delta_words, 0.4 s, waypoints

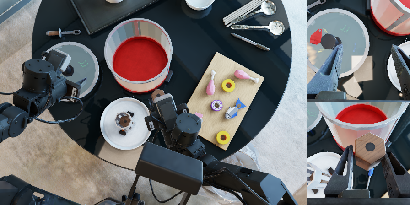R 14 772 141, -30 49 82, 94 0 34, 35. L -224 758 201, 27 76 58, 91 0 -42, 64. Camera 960, 0 99 16, 100 0 0

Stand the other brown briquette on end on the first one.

R left 78 down 7 near 50 tipaway 0 close 26 L right 0 tipaway 0 open 1
